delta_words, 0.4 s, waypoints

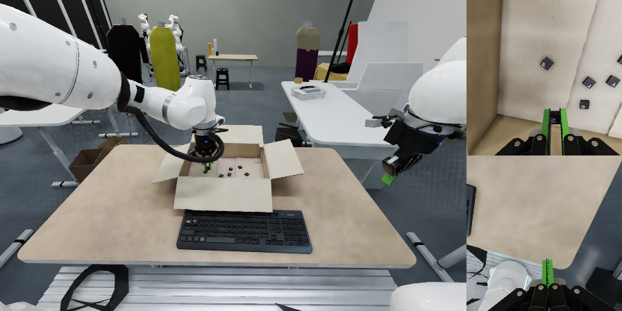R 452 361 366, 0 100 0, 94 0 34, 0. L -97 484 554, 0 100 1, 97 0 23, 14. Camera 574, 1 61 79, 100 -2 0

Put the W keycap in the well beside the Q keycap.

R right 0 tipaway 0 open 1 L up 36 near 19 cw 17 close 14
